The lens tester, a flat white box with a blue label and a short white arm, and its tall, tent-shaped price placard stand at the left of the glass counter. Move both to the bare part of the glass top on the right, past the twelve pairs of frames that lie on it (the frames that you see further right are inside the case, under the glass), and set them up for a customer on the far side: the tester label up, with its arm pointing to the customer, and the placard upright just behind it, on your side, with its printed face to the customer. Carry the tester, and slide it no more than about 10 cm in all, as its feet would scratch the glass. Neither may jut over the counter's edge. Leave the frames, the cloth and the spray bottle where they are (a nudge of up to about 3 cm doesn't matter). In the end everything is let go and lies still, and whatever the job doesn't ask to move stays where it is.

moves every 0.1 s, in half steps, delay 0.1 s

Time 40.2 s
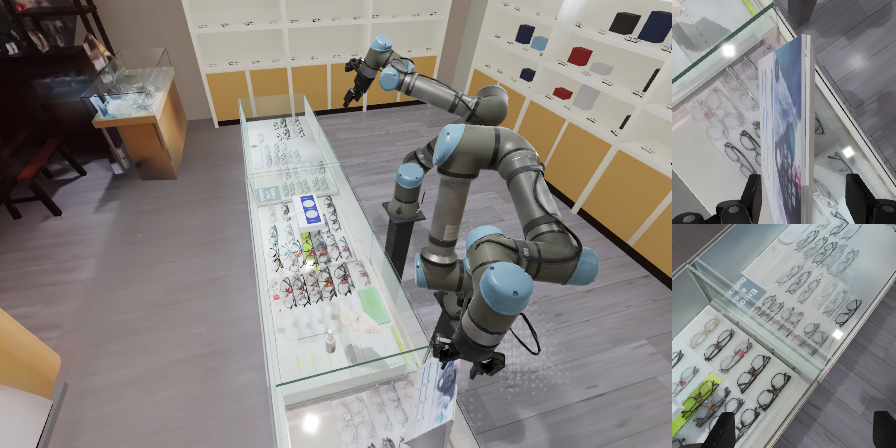C542 R515652628462588528558500581088 L572685336500600500594500467058

L500528500
L500516500
L500508500
hold
hold
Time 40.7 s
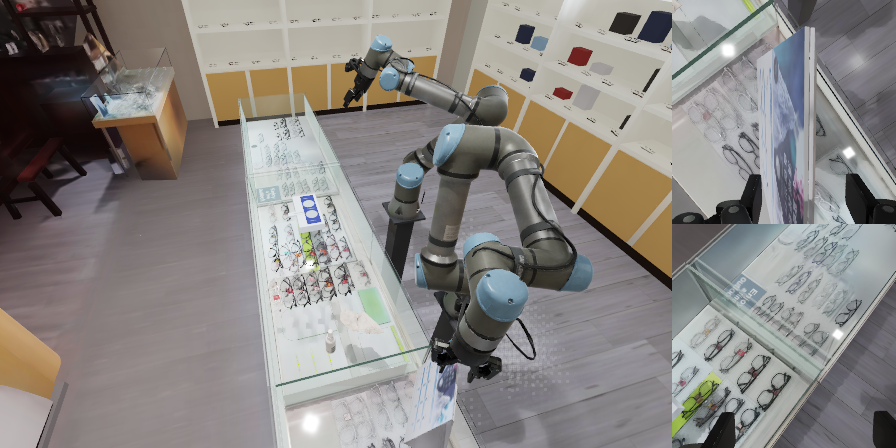C542 R515652628462588528558500581088 L572689336500600500594500467058

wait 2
L500500500502500501460
L500500500502500501460
L500500500502500501460
L502498501500500500460
L502498501500500500473
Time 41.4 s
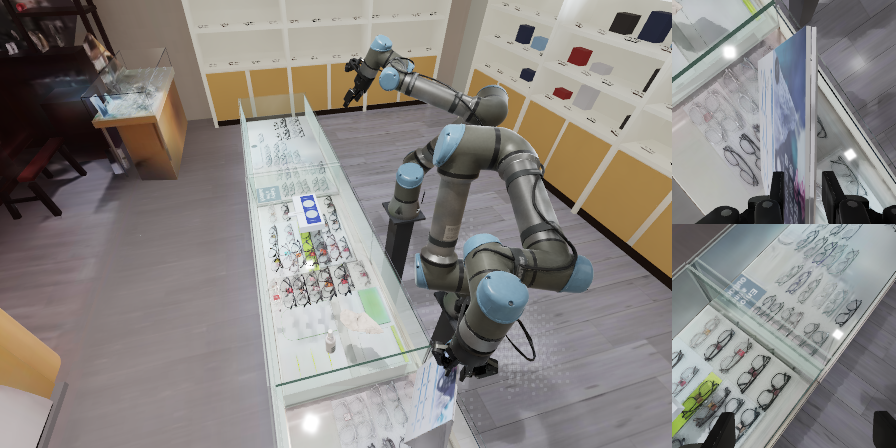C542 R515652628462588528558500581088 L572689336500600501594500467022

L500498500500500500484
L500498500500500500485
L500498500498500499485
L500498500498500499485
hold
hold
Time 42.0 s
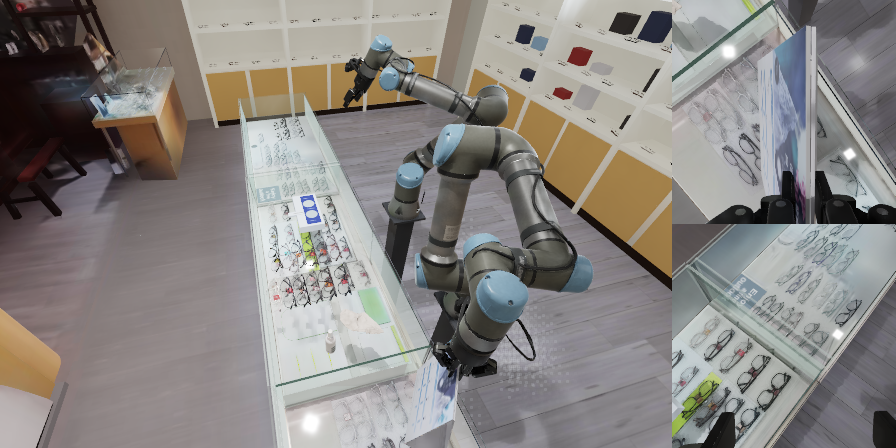C542 R515652628462588528558500581088 L572689336500600500594500467015

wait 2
L500486500
L500472500
L500456500
L500450500
L501444498
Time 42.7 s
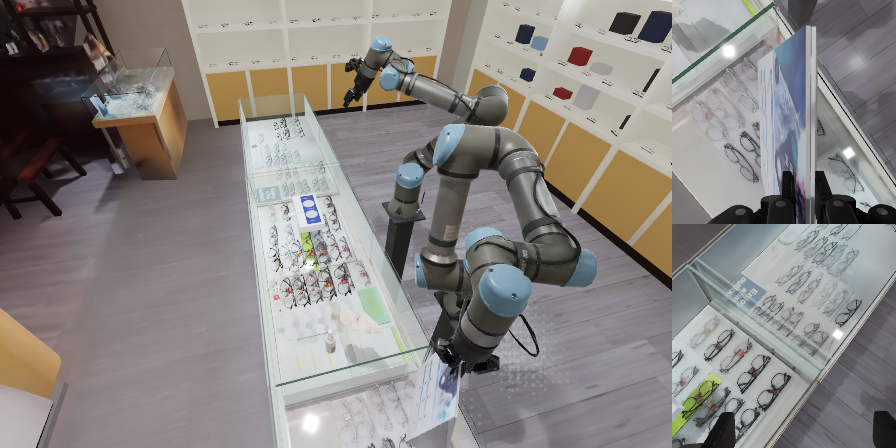C542 R515652628462588528558500581088 L572682336500600500594500467015

L500440500
L500460500
L502484501
hold
hold
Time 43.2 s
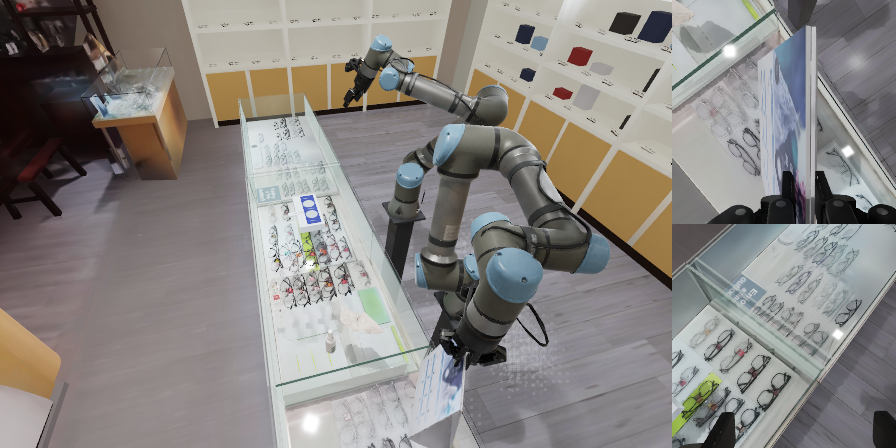C542 R515652628462588528558500581088 L572675336500600500594500467015

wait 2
L498484508
L495470517
L489450530
L488446536
L483432551
L480428563
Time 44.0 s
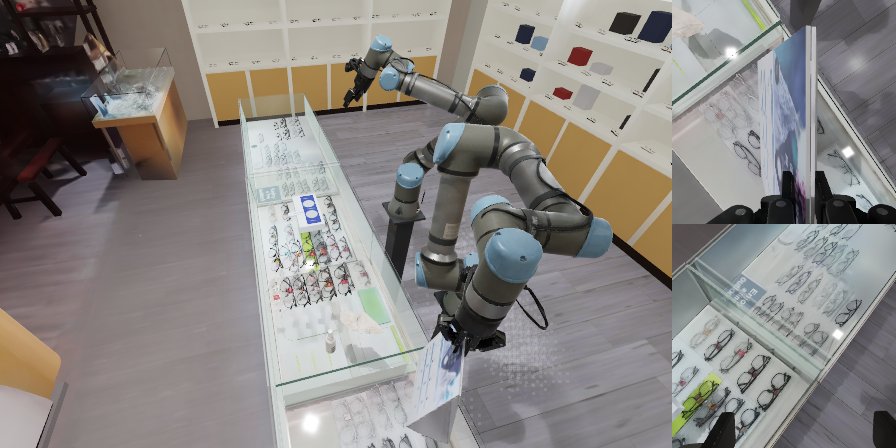C542 R515652628462588528558500581088 L570665342500600500594500467015

L473424586500498500490
L467430599500496500490
L463444614500492500490
L461456620500492500490
L461474626500490500490
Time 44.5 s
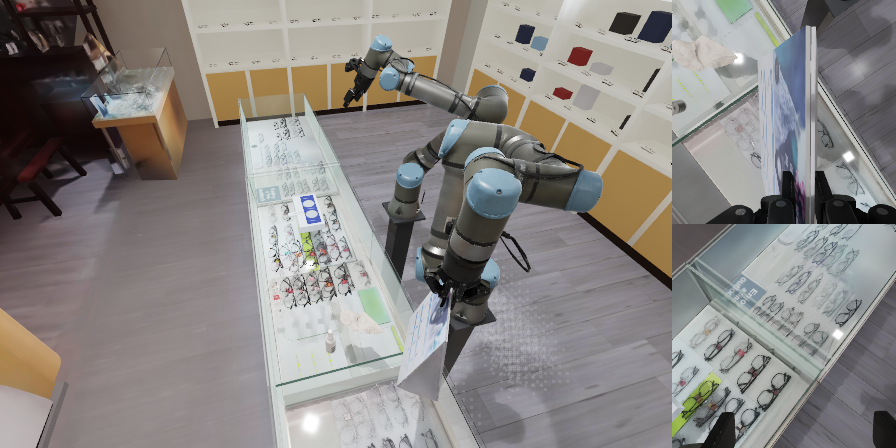C542 R515652628462588528558500581088 L564652362500600500595500470015

L461484626500488500490
L461498628500486500490
L459502628502486501490
L459504628502488501490
L459502628500488500490
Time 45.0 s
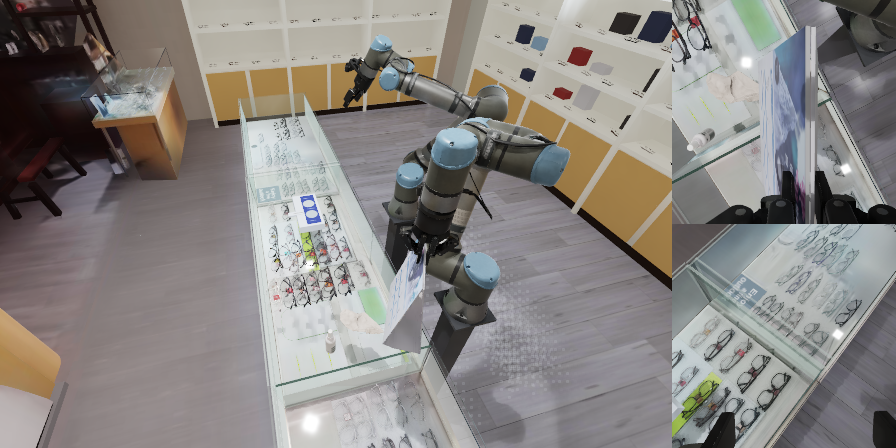C542 R515652628462588528558500581088 L554649393500600500598500480015

L460502630500488500490
L461502628500486500490
L461502626500486500490
L460502626500486500490
L459502628500486500490
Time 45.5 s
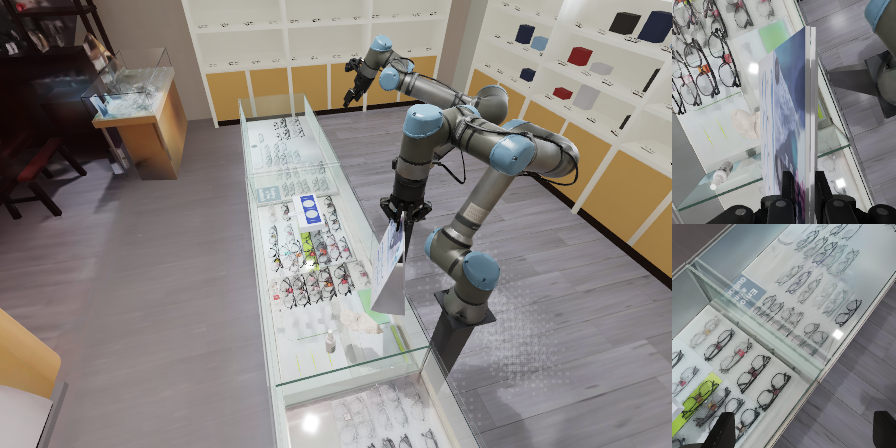C542 R515652628462588528558500581088 L545650422500600500600500491015

L459502628500486500490
L459502628500486500490
L460500626500488500490
L459502628500488500490
L459502628501488498490
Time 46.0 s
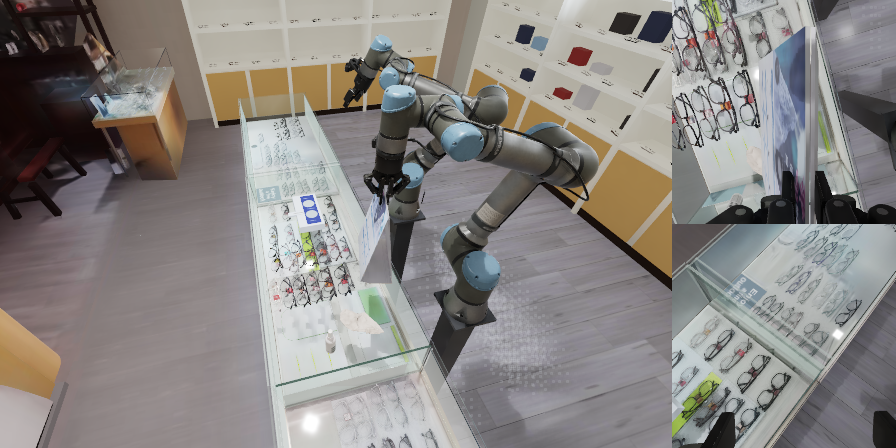C542 R515652628462588528558500581088 L536650451499600500600501501015

L459504628501486498490
L459504628500486500490
L459508628500486500490
L459508628500486500490
L458510630500486500490
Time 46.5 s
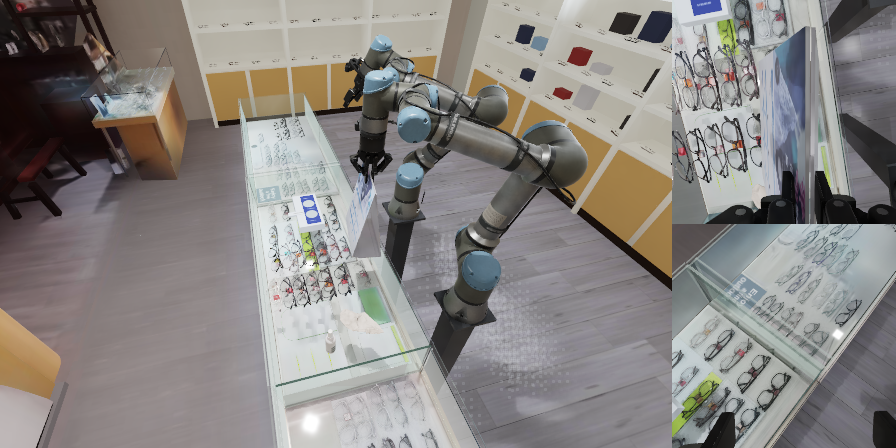C542 R515652628462588528558500581088 L526651480500600500599500512015

L460510630500486500490
L459512628500488500490
L459512628500488500490
L459514628500490500490
L460514630500490500490
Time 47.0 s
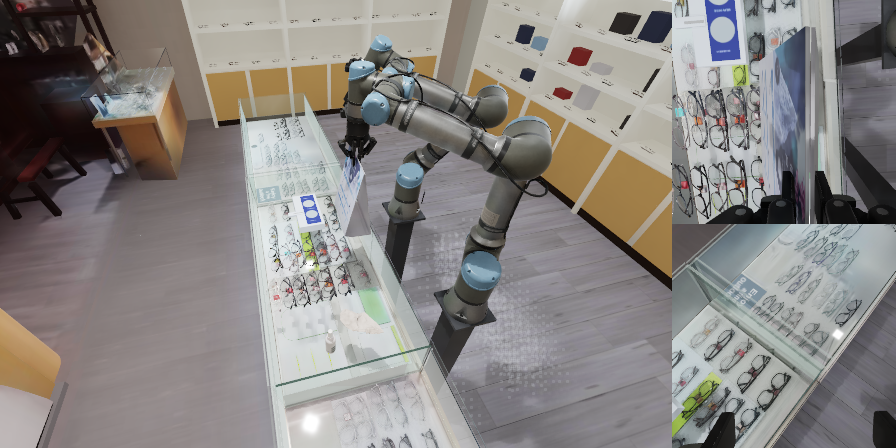C542 R515652628462588528558500581088 L517654509500600500598500522015

L461516628500492500490
L461516628500494500490
L461516626
L461516628
L463534622
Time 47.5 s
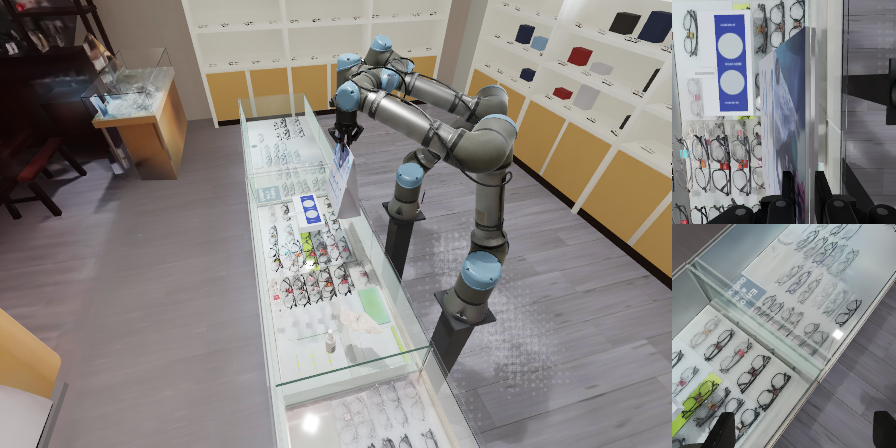C542 R515652628462588528558500581088 L508657538499600500597501526015

L464552617
L475576586
L482586563
L494588529
L497580516
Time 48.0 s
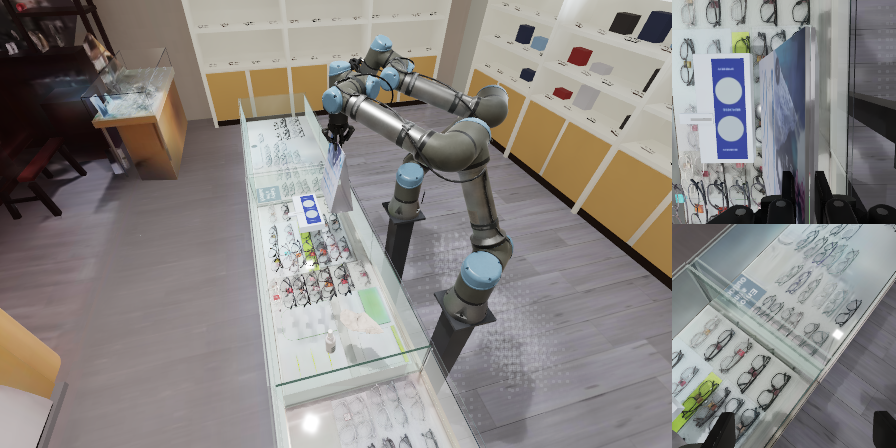C542 R515652628462588528558500581088 L502670555499600500597501526015

L501566504
L501550502
L501538502
L502534501
L501518502
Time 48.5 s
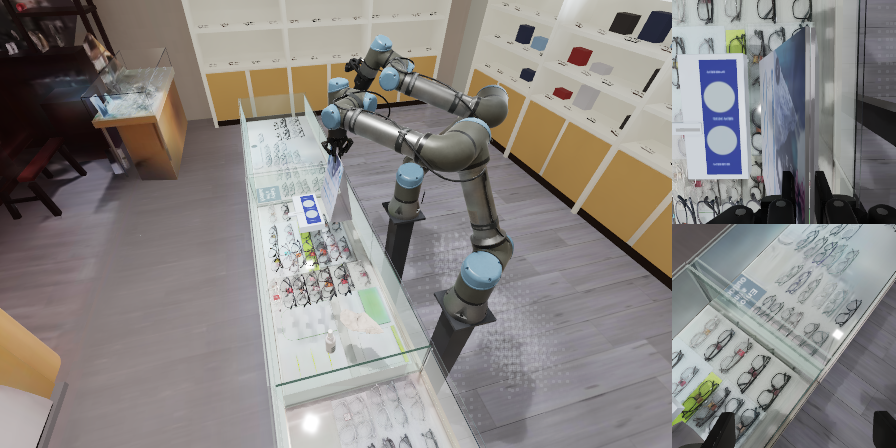C542 R515652628462588528558500581088 L502684556500600500597500526015

L502508501
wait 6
L501502502
L501504502
L500506500
L500506500
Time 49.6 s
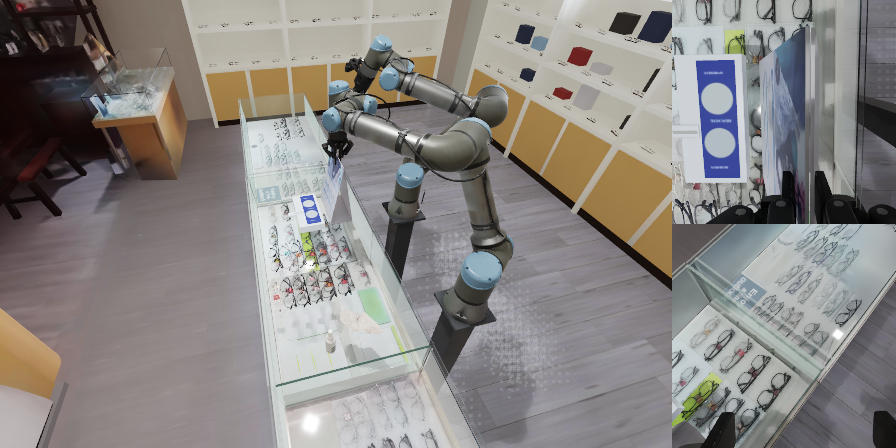C542 R515652628462588528558500581088 L502686557500600500597500526015

L500506500
L500504500
L500506500501498498490
L498506499
L498506499
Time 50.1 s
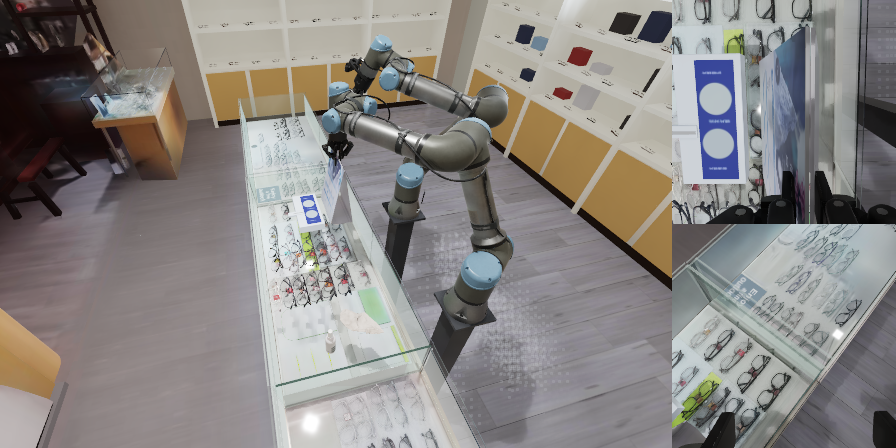C542 R515652628462588528558500581088 L503687557500600501596500526015

L499508498
L498510499
L498510499
L498506499
L498508499
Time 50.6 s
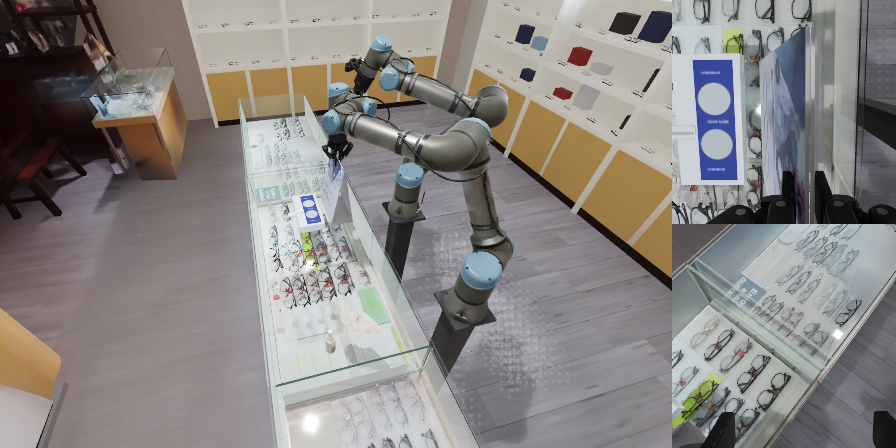C542 R515652628462588528558500581088 L502687557500600501596500526015

L498508499
L498508499
L498510499
L498510499
L498508499
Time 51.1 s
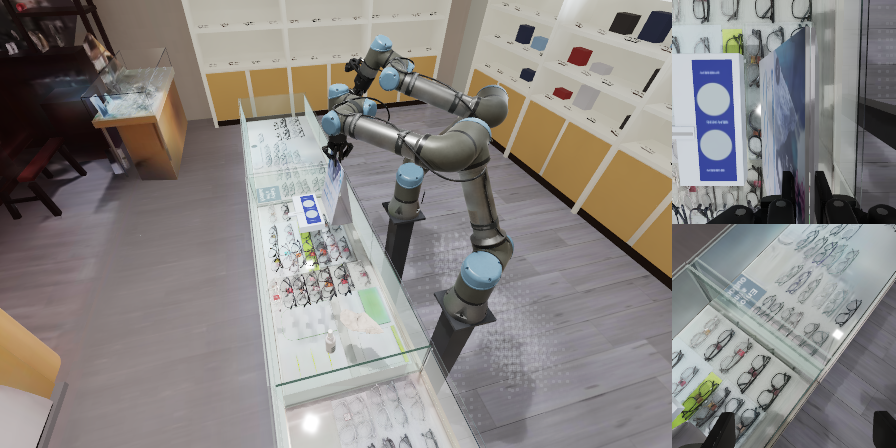C542 R515652628462588528558500581088 L502688557500600501596500526015

L498510499
L498510499
L498510499
L498512499
L498510499
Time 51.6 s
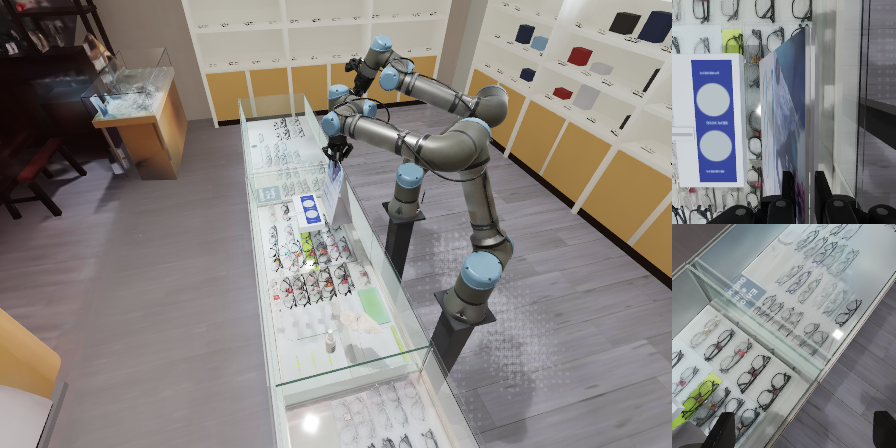C542 R515652628462588528558500581088 L502689557500600501596500526015

L498508499
L499506498
L499506498
L500500500
hold
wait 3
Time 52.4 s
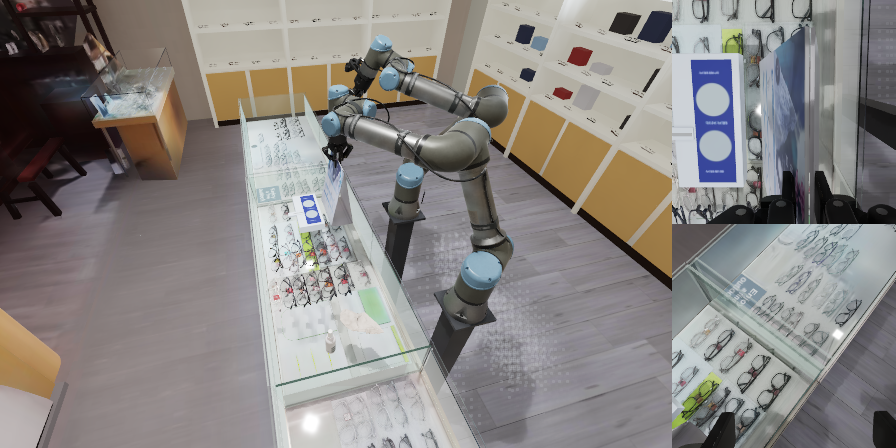C542 R515652628462588528558500581088 L502689557500600501596500526015

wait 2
L500502500500500500540
L500502500500500500540
L500500500500500500540
L500500500500500500533
L500500500500500500521
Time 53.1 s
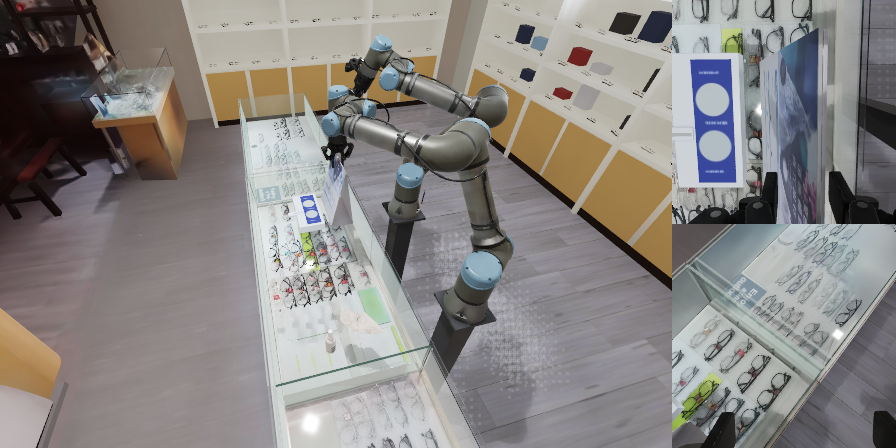C542 R515652628462588528558500581088 L502690557500600500596500526049

L500500500500500500509
hold
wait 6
L500484500
L500466500
L500446500
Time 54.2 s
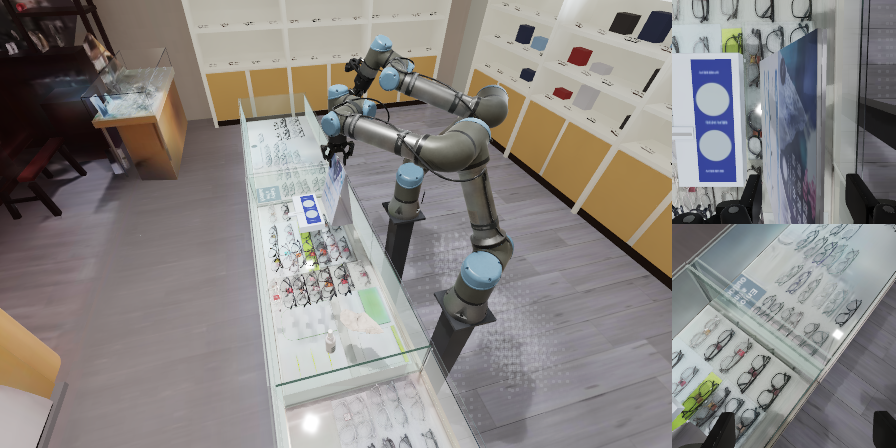C542 R515652628462588528558500581088 L502687557500600500596500526058

L500440500
L500430500
L500424500
L500426500
L500434500
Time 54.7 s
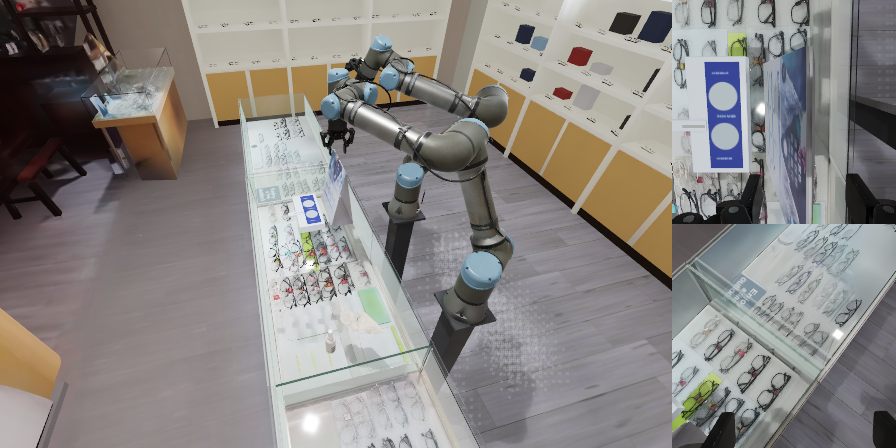C542 R515652628462588528558500581088 L502671557500600501596500526058

L498444499
L498450499
L500470500
L500488500
hold
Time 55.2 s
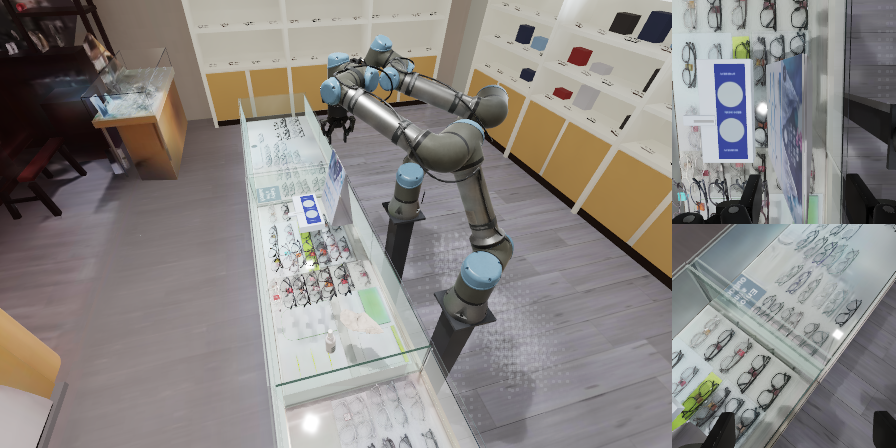C542 R515652628462588528558500581088 L502662557500600501596500526058

hold
hold
hold
hold
hold
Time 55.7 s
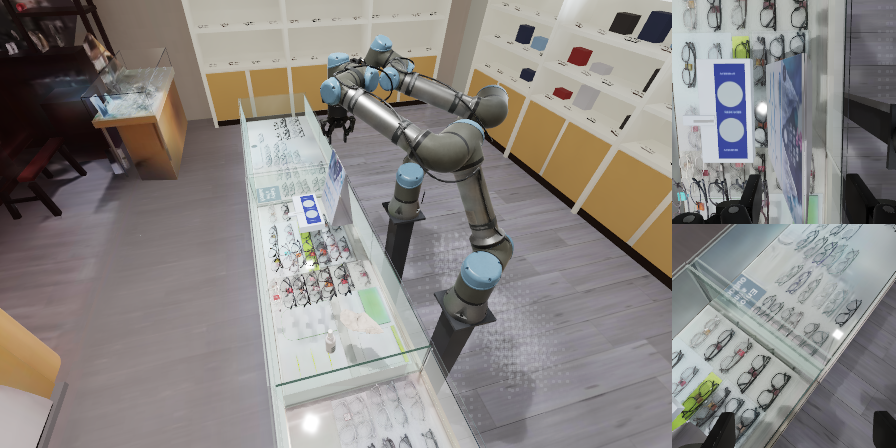C542 R515652628462588528558500581088 L502662557500600500596500526058

hold
hold
hold
hold
hold
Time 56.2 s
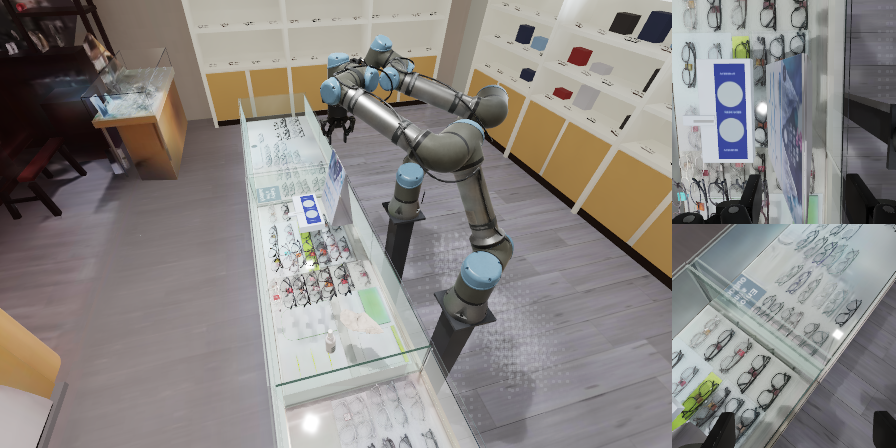C542 R515652628462588528558500581088 L502662557500600500596500526058

hold
hold
hold
hold
hold
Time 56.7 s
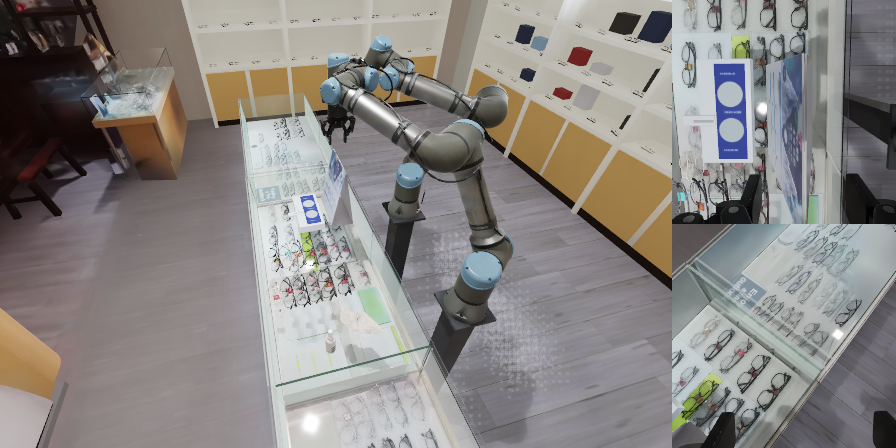C542 R515652628462588528558500581088 L502662557500600500596500526058

done
